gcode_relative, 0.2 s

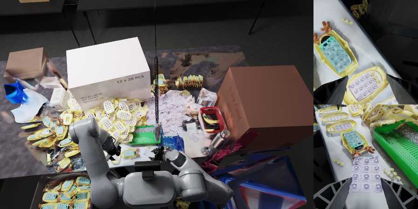R 279 -2 74, 34 69 -64, 90 -44 0, 41. L 276 239 94, -10 -19 -98, -84 54 -2, 56. Camera -126 -27 1407, 53 -3 -85, -5 -100 0

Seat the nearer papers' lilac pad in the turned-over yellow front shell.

T1 G91 G1 X-1.4 Y26.5 Z-0.8 A-1.0 B0.1 C3.6 S34.2
T2 G91 G1 X0.0 Y-1.4 Z2.4 A-1.4 B0.6 C4.9 S55.8
